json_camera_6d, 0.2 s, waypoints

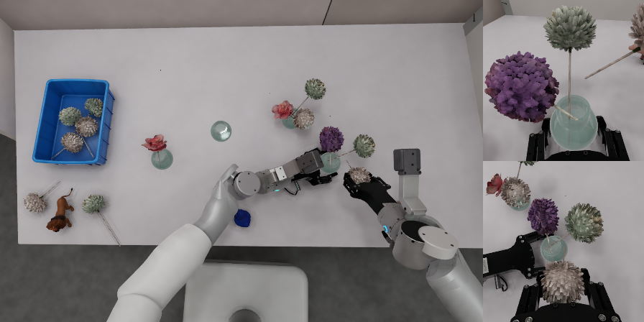R 277 39 779, -16 -46 87, 99 -3 17, 47. L 237 8 900, 89 -22 41, 33 91 -24, 60. Camera 895, 0 -25 -97
{"right": {"position": [0.277, 0.039, 0.779], "rotation": [0.054, -0.887, -0.459, 0.986, -0.027, 0.167], "gripper": 0.047}, "left": {"position": [0.237, 0.008, 0.900], "rotation": [0.320, -0.345, -0.883, 0.333, 0.913, -0.236], "gripper": 0.060}}

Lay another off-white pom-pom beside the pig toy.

{"right": {"position": [0.299, 0.055, 0.802], "rotation": [0.150, -0.835, -0.530, 0.986, 0.087, 0.143], "gripper": 0.018}, "left": {"position": [0.236, 0.008, 0.901], "rotation": [0.323, -0.351, -0.879, 0.339, 0.910, -0.239], "gripper": 0.047}}
